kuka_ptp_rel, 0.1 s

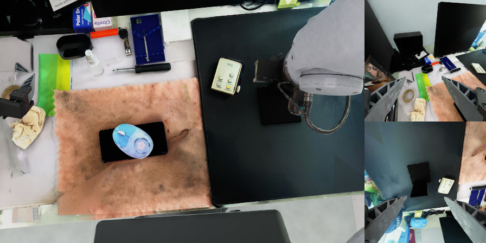R joints 46 -81 -87 -127 2 5 7, 331 -208 146, 24 -1 -97, 15 99 3, 82. L joints 163 -28 -131 -132 -65 19 6, 350 296 194, 76 -22 -61, -27 -96 1, 83. Camera 85 5 859, 23 -1 -97, -6 -100 0

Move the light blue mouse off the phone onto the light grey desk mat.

R: PTP_REL {A1 -0.61, A2 0.94, A3 3.58, A4 -0.15, A5 7.87, A6 2.31, A7 2.22}
R: GRIP(82.1)
